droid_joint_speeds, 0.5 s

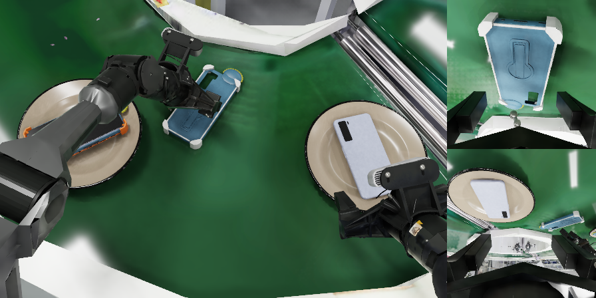R joints 13 63 -42 13 33 -17, 280 -197 192, 62 26 -74, -40 92 -1, 84. L joints -17 121 -88 -22 37 18, 474 109 64, 40 -34 -85, 39 90 -18, 83. Camera 11 8 871, 41 3 -91, 14 -99 3

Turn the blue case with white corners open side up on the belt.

[0.00, 0.00, 0.00, 0.00, 0.00, 0.00, 0.00, -0.01, 0.11, 0.13, -0.12, -0.21, 0.12, 0.00]
